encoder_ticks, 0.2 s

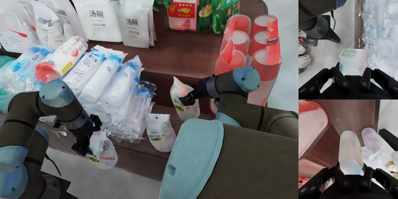R joints 88 -80 124 -154 -49 -61, 525 -91 285, 26 65 -71, -93 38 1, 75. L joints 21 -121 136 -106 -91 21, 214 188 288, 0 0 -100, 100 0 0, 73. Camera -16 -232 980, 54 32 -78, 33 -93 -16
3051,1138,3459,297,1492,1351,75,2283,676,3601,840,1018,2290,73

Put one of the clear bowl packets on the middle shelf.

3082,1029,3479,248,1405,1573,35,2283,676,3601,840,1018,2290,35
